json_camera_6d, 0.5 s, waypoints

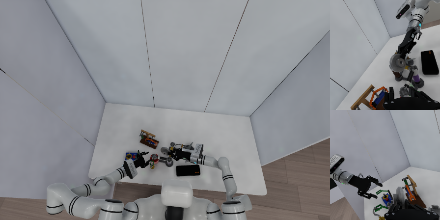R 33 268 1181, -92 -13 37, 38 -56 74, 14. L -107 294 1167, 67 -25 70, 36 93 -2, 44. Camera 1349, -1 -46 -89
{"right": {"position": [0.033, 0.268, 1.181], "rotation": [-0.117, -0.819, -0.562, 0.376, -0.560, 0.738], "gripper": 0.014}, "left": {"position": [-0.107, 0.294, 1.167], "rotation": [0.652, -0.264, -0.711, 0.361, 0.932, -0.016], "gripper": 0.044}}

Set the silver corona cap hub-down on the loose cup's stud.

{"right": {"position": [0.031, 0.267, 1.179], "rotation": [-0.309, -0.334, -0.890, 0.238, -0.934, 0.268], "gripper": 0.000}, "left": {"position": [-0.146, 0.323, 1.177], "rotation": [0.597, -0.355, -0.720, 0.330, 0.926, -0.183], "gripper": 0.044}}
